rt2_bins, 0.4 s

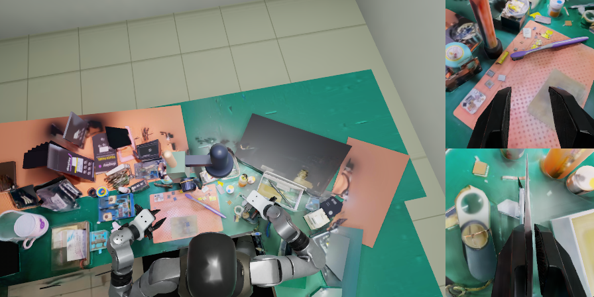R 219 -145 58, 41 37 -83, 77 -64 9, 7. L 171 188 136, 50 -61 -61, -76 -65 2, 30. Camera 78 -13 1127, 32 -2 -95, -2 -100 1

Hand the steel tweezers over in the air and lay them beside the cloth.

0 110 188 137 144 132 212 255 131 68 117 139 132 44 163
